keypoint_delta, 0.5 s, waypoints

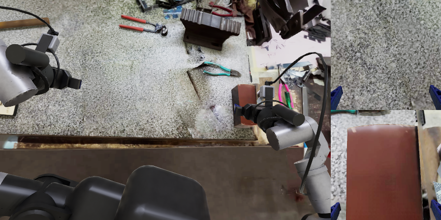R 446 805 243, 1 82 58, 100 0 -2, 99. L -234 691 275, 8 92 39, 98 0 -21, 99. Camera 862, 13 96 25, 99 -14 0

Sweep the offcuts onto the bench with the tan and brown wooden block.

R517439461495500499504500499 L500500500505500499496500501
